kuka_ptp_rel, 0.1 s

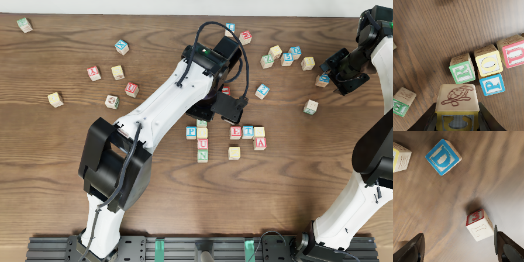R joints -15 123 108 -65 -3 41, 444 -358 110, 16 0 -99, -81 -57 -13, 55. L joints -35 123 108 -71 1 75, 353 0 109, 5 -4 -100, -94 34 -6, 29. Camera 62 34 787, 32 -2 -95, 0 -100 2

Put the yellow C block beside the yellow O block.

R: PTP_REL {A1 -0.24, A2 3.61, A3 5.72, A4 -1.92, A5 0.35, A6 3.90}
R: GRIP(54.0)
L: PTP_REL {A1 -1.12, A2 -0.47, A3 -1.22, A4 0.83, A5 0.01, A6 -3.35}
L: GRIP(13.6)
